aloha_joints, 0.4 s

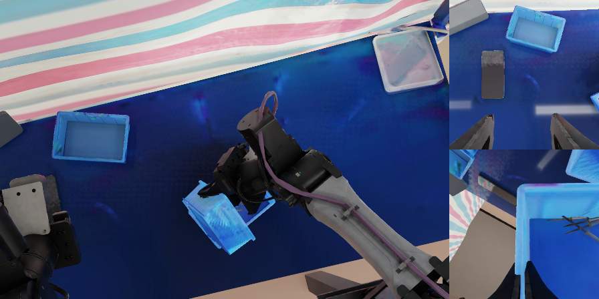R joints 26 92 64 -32 -47 96, 277 41 181, -1 80 -60, -84 -34 -43, 2. L joints 13 75 91 -79 5 12, 277 274 318, 48 1 -88, -1 -100 -2, 41. Camera 190 27 1122, 16 -4 -99, -24 -97 0
[0.218, 1.303, 1.597, -1.377, 0.093, 0.211, 0.46, 0.453, 1.612, 1.109, -0.558, -0.813, 1.667, 0.02]

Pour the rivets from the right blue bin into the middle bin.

[0.218, 1.303, 1.597, -1.377, 0.093, 0.211, 0.46, 0.327, 1.738, 1.021, -0.354, -1.172, 1.733, 0.00]
